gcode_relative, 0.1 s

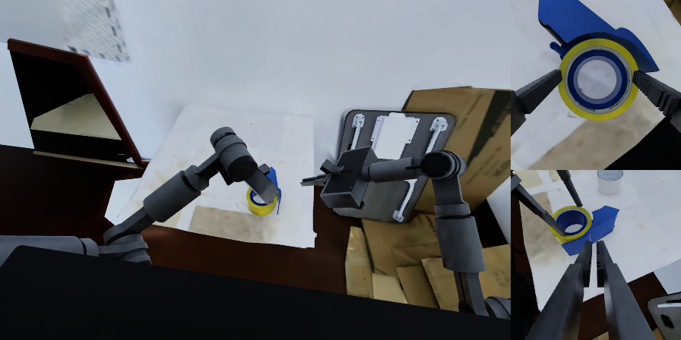R 552 -75 133, 28 66 -70, 92 -38 0, 5. L 546 47 69, 25 -23 -94, -67 -74 0, 77. Base. Head 8 52. Camera 141 10 693, 61 9 -79, 14 -99 0

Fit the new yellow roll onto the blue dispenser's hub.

T1 G91 G1 X0.0 Y0.0 Z0.0 A0.0 B0.0 C0.0 S36.7
T2 G91 G1 X-1.3 Y2.1 Z10.1 A0.0 B0.0 C0.0 S77.9
